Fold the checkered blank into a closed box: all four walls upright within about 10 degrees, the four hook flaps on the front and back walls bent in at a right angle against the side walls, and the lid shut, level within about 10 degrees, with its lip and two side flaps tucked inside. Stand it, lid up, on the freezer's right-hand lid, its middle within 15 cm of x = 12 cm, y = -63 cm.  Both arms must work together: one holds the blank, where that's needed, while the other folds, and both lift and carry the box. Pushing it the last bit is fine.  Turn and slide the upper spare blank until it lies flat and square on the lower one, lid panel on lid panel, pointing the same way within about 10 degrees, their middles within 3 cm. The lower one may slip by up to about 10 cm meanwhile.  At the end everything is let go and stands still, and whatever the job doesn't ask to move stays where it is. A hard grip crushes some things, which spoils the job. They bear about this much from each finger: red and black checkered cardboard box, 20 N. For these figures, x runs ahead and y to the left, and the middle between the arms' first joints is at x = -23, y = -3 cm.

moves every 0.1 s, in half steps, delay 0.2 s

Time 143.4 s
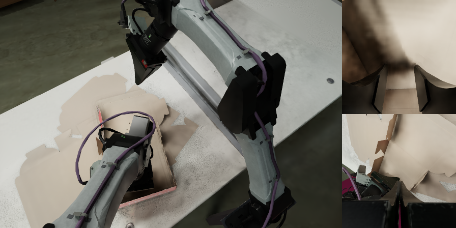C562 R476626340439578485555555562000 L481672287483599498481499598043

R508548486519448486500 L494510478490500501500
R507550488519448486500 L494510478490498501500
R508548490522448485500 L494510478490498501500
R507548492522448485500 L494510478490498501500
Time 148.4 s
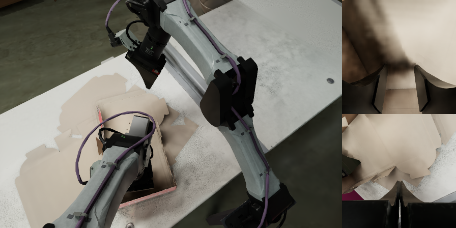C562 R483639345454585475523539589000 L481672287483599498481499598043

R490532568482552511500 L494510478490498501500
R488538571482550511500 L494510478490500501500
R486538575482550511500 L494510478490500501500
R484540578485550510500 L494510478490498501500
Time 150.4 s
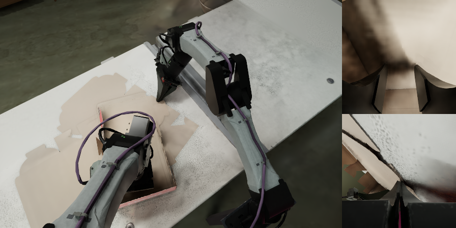C562 R487671353442573465575565510000 L481672287483599498481499598043

R453500568543500517500 L494510478490498501500
R457500565543500517500 L494510478490498501500
R458500566541500516500 L494510478490498501500
R459500564542500514500 L494510478490500501500
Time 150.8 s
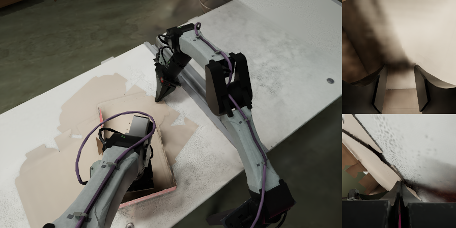C562 R486671353441573465575566510000 L481672287483599498481499598043

R461500565542500514500 L494510478490498501500
R461500565542500514500 L494510478490498501500
R467500564541500514500 L494510478490498501500
R474502563536500513500 L494510478490500501500
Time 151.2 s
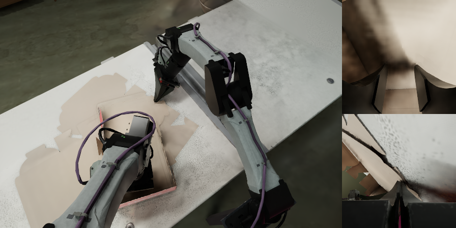C562 R484671353440573467574566511000 L481672287483599498481499598043

R483502559533502511500 L494510478490500501500
R486502554528502511500 L494510478490500501500
R488502550526500510500 L494510478490498501500
R491502545523500508500 L494510478490498501500
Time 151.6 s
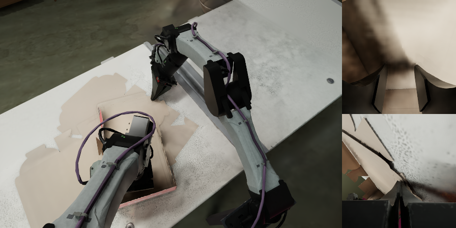C562 R482671355439573471573567515000 L481672287483599498481499598043

R492502539518500508500 L494510478490500501500
R492502539518500508500 L494510478490500501500
R491502532517500507500 L494510478490498501500
R494502519510500506500 L494510478490500501500
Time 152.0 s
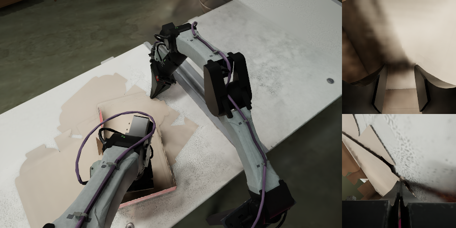C562 R481671358438574474572567519000 L481672287483599498481499598043

R497500505 L494510478490498501500
L494510478490498501500
R502500492 L494510478490498501500
R503500490 L494510478490500501500
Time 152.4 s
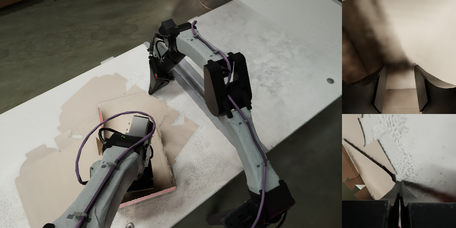C562 R480671362436574480570567524000 L481672287483599498481499598043

R502500492 L494510478490500501500
R504498493 L494510478490498501500
R503498495 L494510478490498501500
R503498495 L494510478490498501500
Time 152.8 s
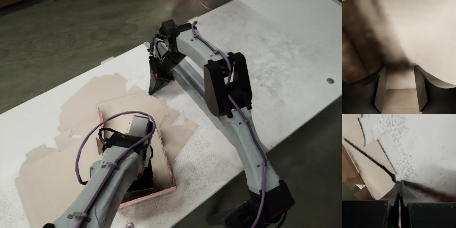C562 R480672362435574480570568524000 L481672287483599498481499598043

R502498497 L494510478490498501500
L494510478490498501500
L494510478490500501500
L494510478490500501500
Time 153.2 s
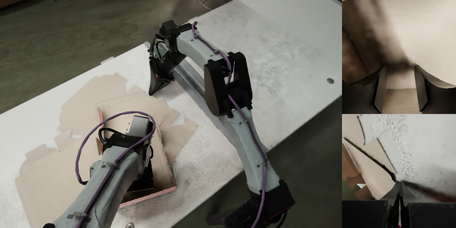C562 R480672361435573479570568523000 L481672287483599498481499598043

R498490512506500501500 L494510478490498501500
R494484524514500503500 L494510478490498501500
R470480541526500507500 L494510478490500501500
R455478553534500510500 L494510478490498501500
R452478553534500510500 L494510478490498501500
R445482540530500508500 L494510478490498501500
R441488520521500507500 L494510478490498501500
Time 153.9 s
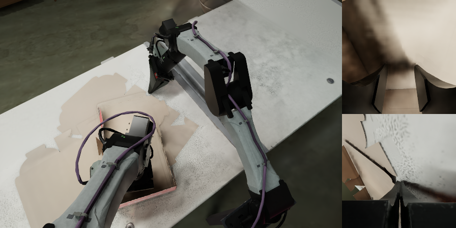C562 R479671364434573483569568527000 L481672287483599498481499598043

R442492509513502505500 L494510478490500501500
R448492503510504503500 L494510478490498501500
R459494504508504502500 L494510478490498501500
R465494506507506504500 L494510478490500501500
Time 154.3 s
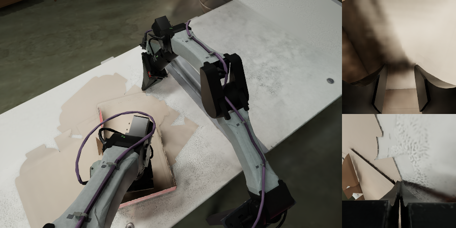C562 R472671366433573488567567534000 L481672287483599498481499598043

R472492509507504504500 L494510478490498501500
R474494506505504503500 L494510478490500501500
R470498504506504501500 L494510478490500501500
R468500500506504501500 L494510478490498501500
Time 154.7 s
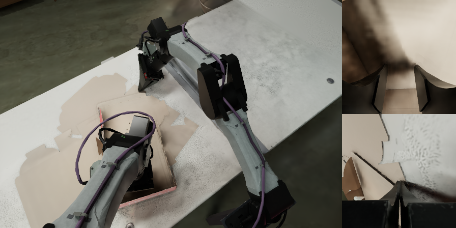C562 R470671365433573489567566534000 L481672287483599498481499598043

R470502500506502501500 L494510478490498501500
R475502500 L494510478490498501500
R480502503 L494510478490500501500
R482502504 L494510478490500501500
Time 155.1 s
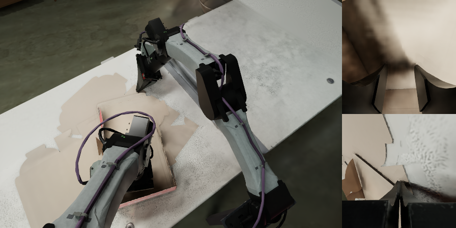C562 R468671365432573490566566534000 L481672287483599498481499598043

R484502505 L494510478490498501500
R484502505 L494510478490498501500
R485502503 L494510478490498501500
R489502503 L494510478490500501500
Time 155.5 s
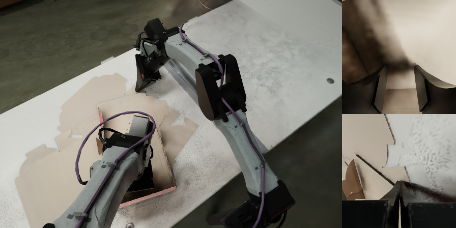C562 R467671365432573491566566534000 L481672287483599498481499598043

R496502503 L494510478490500501500
R501502503 L494510478490498501500
R503502502 L494510478490498501500
R503502502 L494510478490498501500
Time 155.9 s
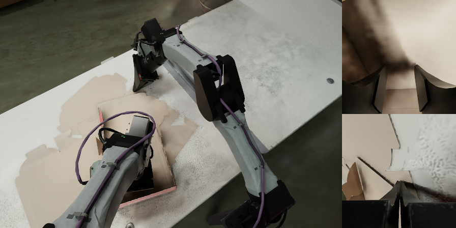C562 R465671365432573492566566535000 L481672287483599498481499598043

R503502502 L494510478490500501500
R503502502 L494510478490498501500
R503502502 L494510478490498501500
R503502502 L494510478490500501500
R503502502 L494510478490500501500
L494510478490498501500
L494510478490498501500
R500498500 L494510478490500501500
R500494500 L494510478490500501500
R504496493 L494510478490498501500
R504496489 L494510478490498501500
R506496485 L494510478490500501500
R507498483 L494510478490498501500
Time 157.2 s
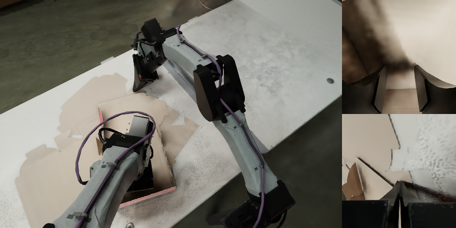C562 R465671365432573492566566535000 L481672287483599498481499598043

R506498481 L494510478490498501500
R507498479 L494510478490500501500
R504498481 L494510478490500501500
R502498485 L494510478490498501500
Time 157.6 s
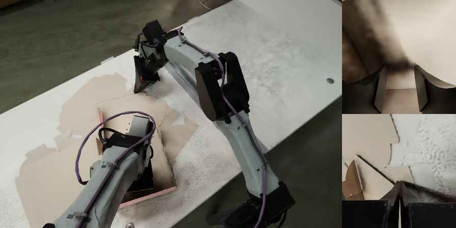C562 R466671363432573493566566536000 L481672287483599498481499598043

R501498487 L494510478490498501500
R502498485494500499500 L494510478490498501500
R502498485492500498500 L494510478490500501500
R502498485492500498500 L494510478490500501500
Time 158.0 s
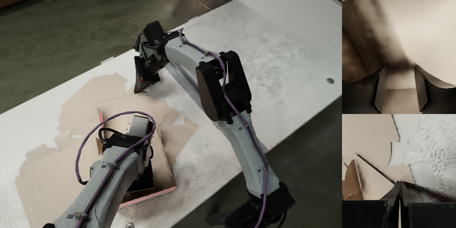C562 R467671363431572495566566536000 L481672287483599498481499598043

R502498485494500499500 L494510478490498501500
R501498487 L494510478490498501500
R501498487 L494510478490500501500
R501498487494498499500 L494510478490500501500
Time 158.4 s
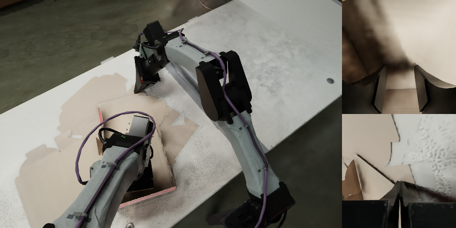C562 R467671363431572495566566536000 L481672287483599498481499598043

R500498488494498499500 L494510478490498501500
R501498489494498499500 L494510478490498501500
R501498489 L494510478490500501500
R501498489 L494510478490500501500
R500498488 L493510480490498501500
R499498490 L493510480490498501500
R500500491 L493510480490500501500
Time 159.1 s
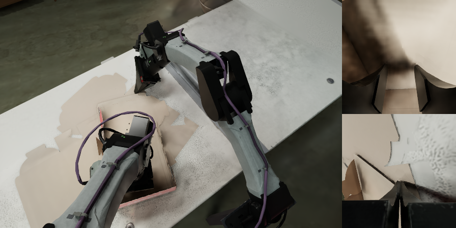C562 R467671363431573495566565536000 L481672287483599498481499598043

R500502491 L495510481490500501500
R498504492 L495510481490500501500
R498504492 L495510481490500501500
R498504495 L495510481490498501500
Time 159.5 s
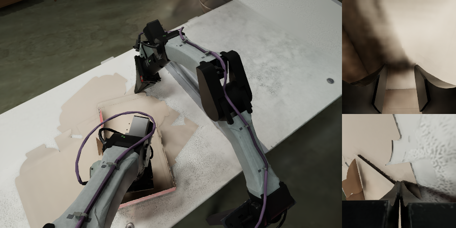C562 R467670362432573494567565535000 L481672287483599497481499598043

R498504495 L494510483490498501500
R498504495 L494510483491498500500
R498504495 L494510483493500501500
R497504496 L495510484493500501500
R497504496 L496510482493500501500
R498496495 L495510484493500501500
R498488495502500501500 L495510484493500501500
R498478495 L495510484493500501500
R499468493505500503500 L495510484493500501500
R501454489508500502500 L494510483493498501500
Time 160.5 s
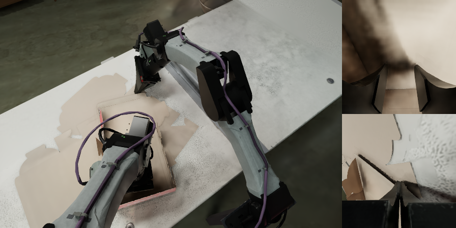C562 R467670362432573494567566535000 L481672287483598497481500598043

R501442489508500502500 L494510485493498501500
R500438488510500503500 L493510487493500501500
R499436502516502504500 L496510486493500501500
R503430520524504506500 L496510486493500501500
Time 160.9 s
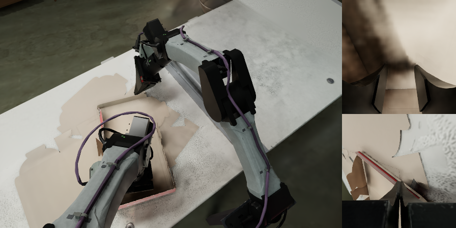C562 R467667357432573490566567534000 L481672286483598496481500598043

R503420536529506509500 L496510486493500501500
R501426547531508510500 L495510488493500501500
R500438548529508509500 L495510488493498501500
R496452560524508506500 L495510488493500501500
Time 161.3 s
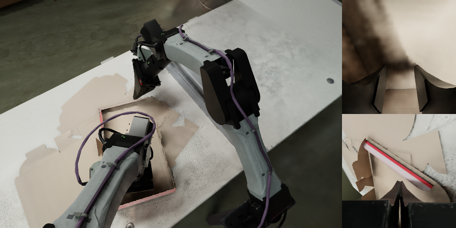C562 R468662351433573486566567533000 L481672286483598496481500598043

R491460573518508505500 L496510486493500501500
R486472579516508504500 L496510486493500501500
R485502576512508502500 L496510486493500501500
R497532558502508497500 L493510487493498501500
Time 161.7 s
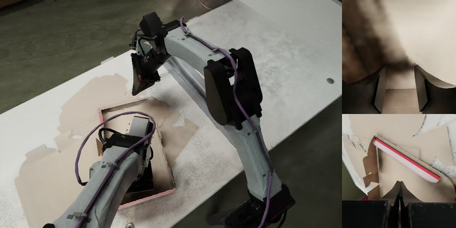C562 R467655353432572487565567535000 L481672286483598496481500598043

R504536550505508496500 L493510487493498501500
R502526549510508499500 L495510488493500501500
R500514548513508501500 L496510486493500501500
R496514553517508503500 L496510486493500501500
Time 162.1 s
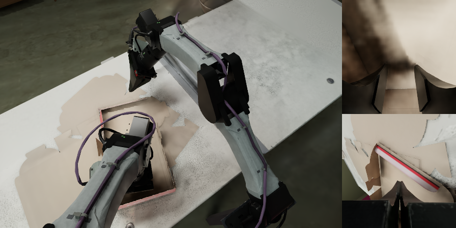C562 R465658355433573484566568531000 L481672286483598496481500598043

R493520553519508504500 L496510486493500501500
R492524551517508503500 L496510486493500501500
R491522552519508504500 L496510486493500501500
R493522553519508504500 L493510487493498501500
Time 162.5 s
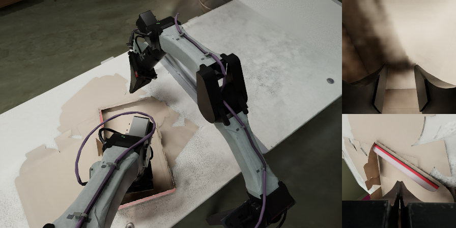C562 R465658355434573482567568530000 L481672286483598496481500598043

R493516553519508504500 L493510487493498501500
R495514554520508505500 L495510488493500501500
R494512556520508505500 L496510486493500501500
R494512556520508505500 L496510486493500501500
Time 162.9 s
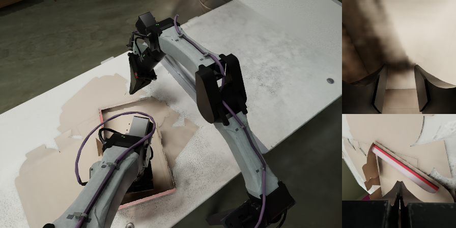C562 R465660354434573482567568530000 L481672286483598496481500598043

R494512552519508504500 L496510486493500501500
R493506549520506505500 L496510486493500501500
R491496545519506506500 L496510486493500501500
R492492539518504505500 L493510487493498501500
R497492530513504505500 L493510487493498501500
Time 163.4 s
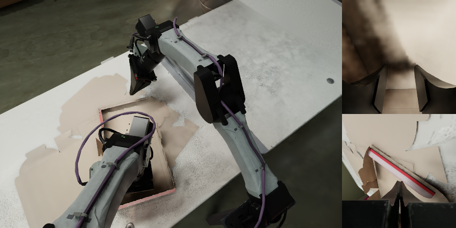C562 R464662356435574483568567529000 L481672286483598496481500598043

R498494520510502503500 L496510486493500501500
R501498507 L496510486493500501500
L496510486493500501500
R501500494 L493510487493498501500
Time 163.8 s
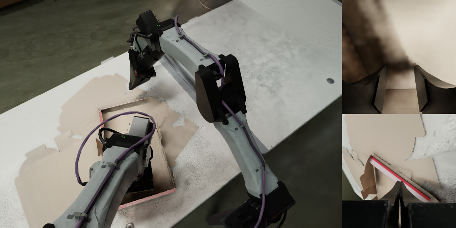C562 R464661361433573490567566533000 L481672286483598496481500598043

R502500492 L495510488493500501500
R502500492 L496510486493500501500
R501496494 L496510486493500501500
R499492497 L495510488493500501500
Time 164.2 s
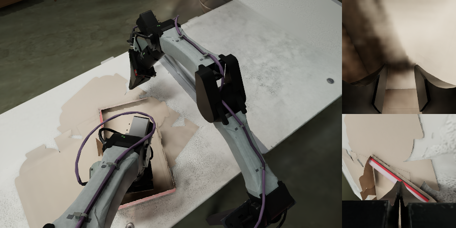C562 R464662361433573490567566533000 L481672286483598496481500598043

R499490497 L493510487493500501500
R499492497 L496510486493500501500
R499492497 L496510486493500501500
R499492497 L496510486493500501500
R499490497 L493510487493498501500
R498490499 L493510487493498501500
R498490499 L496510486493500501500
R498490499 L496510486493500501500
R503488490516494500500 L496510486493500501500
R511486481533490498500 L495510488493500501500
R513482480549488498500 L496510486493500501500
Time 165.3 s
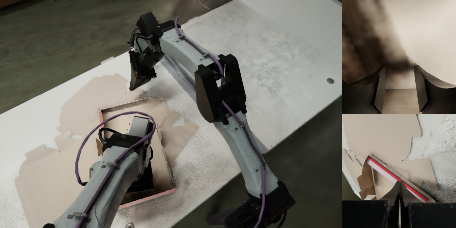C562 R464663360433574489568566532000 L481672286483598496481500598043

R502476492562484500500 L496510486493500501500
R491480504570482502500 L496510486493500501500
R493490508570482502500 L493510487493498501500
R500502509567482499500 L493510487493498501500
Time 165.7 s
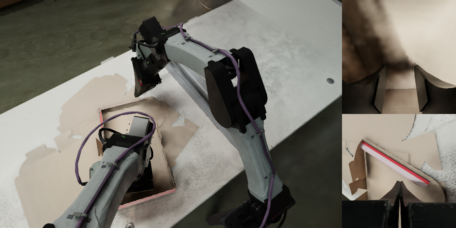C562 R469660352436577497568558545000 L481672286483598496481500598043

R501504514567484499500 L496510486493500501500
R499500518569484500500 L496510486493500501500
R497496517569484500500 L496510486493500501500
R496492519569484500500 L495510488493500501500
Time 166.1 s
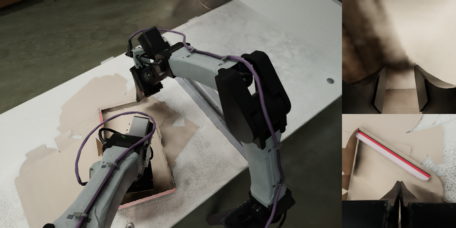C562 R472661347437577511564542564000 L481672286483598496481500598043

R495488520571484501500 L496510486493500501500
R496488519571484501500 L495510488493500501500
R496486519571484501500 L496510486493498501500
R492492527556490502500 L493510487493498501500
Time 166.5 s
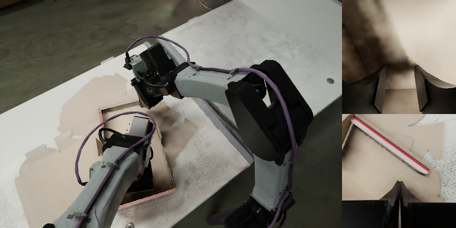C562 R474663343437574525558522579000 L481672286483598496481500598043

R485496535539494504500 L493510487493498501500
R483500539528500504500 L496510486493500501500
R486506533520500505500 L496510486493500501500
R492516523515500502500 L496510486493500501500
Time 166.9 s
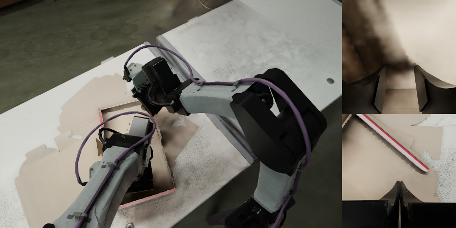C562 R475664343436568535552506585000 L481672286483598496481500598043

R492524518512500500500 L495510488493500501500
R494530519508502498500 L496510486493500501500
R493536521507502499500 L496510486493500501500
R494540519505500498500 L495510488493498501500
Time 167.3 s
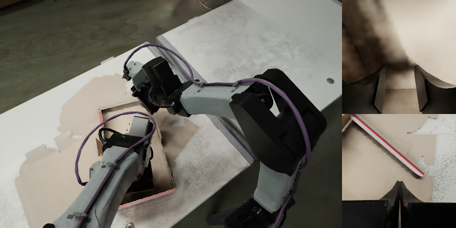C562 R474663345434565538552503585000 L481672286483598496481500598043

R496538516 L493510487493498501500
R497534514 L493510487493498501500
R496530511505502496500 L496510486493500501500
R498530512 L496510486493500501500
